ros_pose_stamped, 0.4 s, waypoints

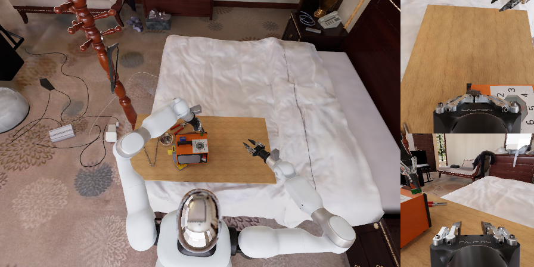R 584 -259 296, 74 58 -34, 62 -78 0, 41. L 625 13 305, 7 -47 -88, -99 -16 0, 0. Camera -92 1 1411, 54 3 -84, 8 -100 2
right_pose: {position: {x: 0.5839, y: -0.2590, z: 0.2961}, orientation: {x: -0.773, y: -0.269, z: -0.542, w: 0.189}}
right_gripper: {position: 0.0412}
left_pose: {position: {x: 0.6253, y: 0.0134, z: 0.3047}, orientation: {x: 0.739, y: -0.628, z: 0.185, w: 0.160}}
left_gripper: {position: 0.0000}

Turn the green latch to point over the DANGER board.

right_pose: {position: {x: 0.5839, y: -0.2592, z: 0.2961}, orientation: {x: -0.773, y: -0.269, z: -0.542, w: 0.189}}
right_gripper: {position: 0.0403}
left_pose: {position: {x: 0.6320, y: 0.0212, z: 0.3017}, orientation: {x: 0.740, y: -0.628, z: 0.183, w: 0.157}}
